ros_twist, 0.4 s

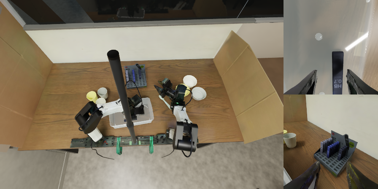R 334 -169 234, 70 71 -10, 71 -69 11, 39. L 174 13 39, 0 -14 -99, -99 -14 2, 44. Camera -166 -43 1007, 48 -2 -88, -4 -100 0

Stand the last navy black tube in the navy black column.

right_twist: {linear: {x: 0.000, y: 0.000, z: 0.000}, angular: {x: 0.00, y: 0.00, z: 0.00}}
right_gripper: {position: 0.039}
left_twist: {linear: {x: -0.007, y: 0.010, z: -0.011}, angular: {x: 0.04, y: 0.02, z: -0.01}}
left_gripper: {position: 0.045}
